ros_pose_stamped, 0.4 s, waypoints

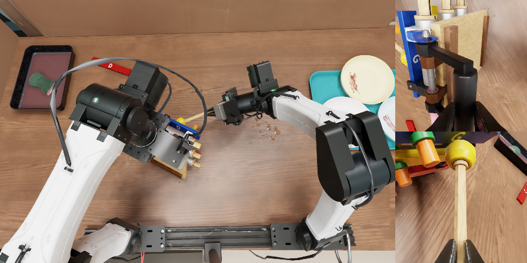R 359 11 114, 0 89 -46, 80 28 53, 9. L 227 150 246, 10 -6 -99, -87 48 -12, 16. Camera 63 38 795, 33 2 -95, -2 -100 -3
right_pose: {position: {x: 0.3595, y: 0.0113, z: 0.1142}, orientation: {x: -0.382, y: -0.764, z: -0.465, w: 0.234}}
right_gripper: {position: 0.0090}
left_pose: {position: {x: 0.2275, y: 0.1495, z: 0.2464}, orientation: {x: -0.507, y: 0.860, z: -0.051, w: 0.027}}
left_gripper: {position: 0.0163}

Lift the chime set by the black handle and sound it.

right_pose: {position: {x: 0.3694, y: 0.0062, z: 0.0892}, orientation: {x: -0.382, y: -0.768, z: -0.458, w: 0.233}}
right_gripper: {position: 0.0000}
left_pose: {position: {x: 0.2275, y: 0.1494, z: 0.2463}, orientation: {x: -0.505, y: 0.862, z: -0.050, w: 0.026}}
left_gripper: {position: 0.0000}
